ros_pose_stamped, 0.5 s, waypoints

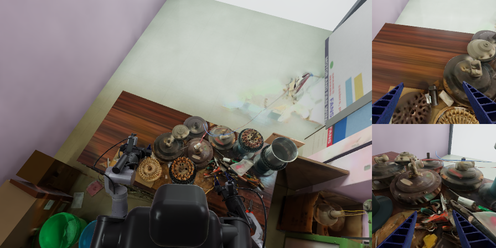R 304 -246 99, 90 33 -27, 34 -94 -2, 63. L 439 220 210, 80 -11 -59, -15 -99 -1, 103. Camera 58 -32 1267, 44 0 -90, 3 -100 2
right_pose: {position: {x: 0.3037, y: -0.2458, z: 0.0987}, orientation: {x: -0.787, y: -0.132, z: -0.592, w: 0.109}}
right_gripper: {position: 0.0629}
left_pose: {position: {x: 0.4387, y: 0.2201, z: 0.2100}, orientation: {x: 0.889, y: -0.070, z: 0.452, w: 0.028}}
left_gripper: {position: 0.1034}

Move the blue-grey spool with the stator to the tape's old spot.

right_pose: {position: {x: 0.2808, y: -0.1527, z: 0.1287}, orientation: {x: -0.665, y: -0.231, z: -0.669, w: 0.239}}
right_gripper: {position: 0.0641}
